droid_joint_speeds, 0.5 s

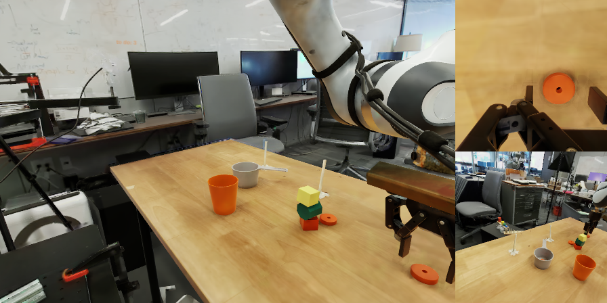R joints -11 45 -10 -96 10 139 -23, 635 -229 25, -1 -1 -100, 5 100 -1, 64. Camera 198 -342 337, 50 81 -30, 84 -54 -5

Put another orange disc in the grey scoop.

[0.00, 0.02, 0.00, 0.01, 0.00, 0.01, 0.00, 0.28]
